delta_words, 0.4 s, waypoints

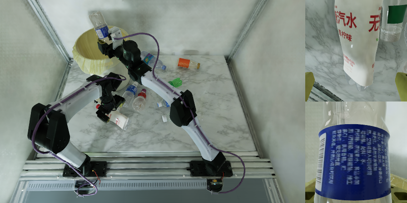R -215 491 625, -71 -19 67, 68 0 73, 52. L -193 747 370, 3 100 -3, 55 1 83, 91. Camera 851, 1 86 51, 100 -1 0

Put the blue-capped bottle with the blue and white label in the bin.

R right 10 up 25 near 3 tipaway 1 cw 2 tipleft 2 close 40 L tipaway 0 open 1
